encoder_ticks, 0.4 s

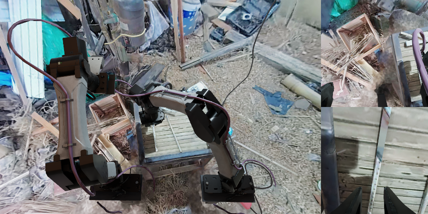R joints 51 123 94 -60 0 33, 258 89 62, 1 1 -100, 30 -95 -1, 22. L joints 12 75 91 -79 6 11, 279 271 315, 46 -1 -89, -1 -100 0, 90. Camera -152 38 869, 53 1 -85, 1 -100 -1
2629,3448,3112,1368,2046,2425,22,2187,2902,3081,1152,2116,2172,90

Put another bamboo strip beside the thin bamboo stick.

2566,3500,3234,1296,2047,2121,22,2187,2902,3081,1152,2116,2172,90
